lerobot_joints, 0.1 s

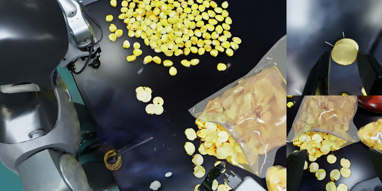R joints -31 -46 -30 -22 -10 77 79, 312 -269 182, 74 32 -59, 40 -92 0, 82. L joints -69 99 -95 -43 41 -19 -50, 122 193 20, 1 -1 -100, -12 99 -1, 32. Camera 134 -186 704, 12 30 -95, 92 -38 0
{"right_j1.pos": -30.9, "right_j2.pos": -46.0, "right_j3.pos": -30.1, "right_j4.pos": -21.9, "right_j5.pos": -9.9, "right_j6.pos": 76.6, "right_j7.pos": 78.7, "right_grip.pos": 100, "left_j1.pos": -68.6, "left_j2.pos": 99.3, "left_j3.pos": -95.0, "left_j4.pos": -42.7, "left_j5.pos": 41.4, "left_j6.pos": -19.3, "left_j7.pos": -49.9, "left_grip.pos": 39}

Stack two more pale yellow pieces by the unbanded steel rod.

{"right_j1.pos": -30.9, "right_j2.pos": -46.0, "right_j3.pos": -30.1, "right_j4.pos": -21.9, "right_j5.pos": -9.9, "right_j6.pos": 76.6, "right_j7.pos": 78.7, "right_grip.pos": 100, "left_j1.pos": -68.0, "left_j2.pos": 99.0, "left_j3.pos": -95.6, "left_j4.pos": -42.4, "left_j5.pos": 42.1, "left_j6.pos": -18.8, "left_j7.pos": -49.7, "left_grip.pos": 31}
